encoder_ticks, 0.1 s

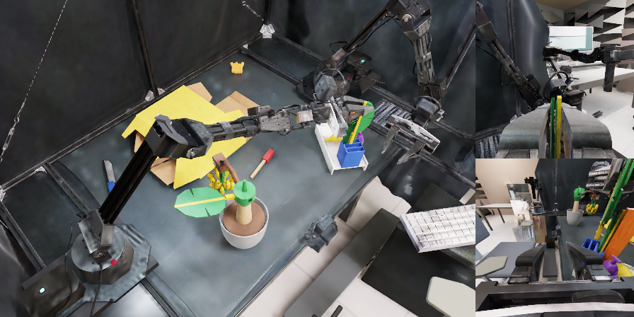R joints 92 27 32 92 -88 -31, -343 -256 120, 0 100 -6, 100 0 0, 42. L joints -11 45 -25 47 -34 -43, -240 -230 251, -59 -80 9, -81 59 1, 8. Camera -510 512 918, 45 -44 -78, -71 -71 0
3089,2355,2417,3095,1049,1697,42,1925,2555,1769,2577,1656,1561,8

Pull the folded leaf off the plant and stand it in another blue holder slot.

3089,2355,2417,3095,1049,1697,42,1924,2552,1768,2575,1655,1564,0
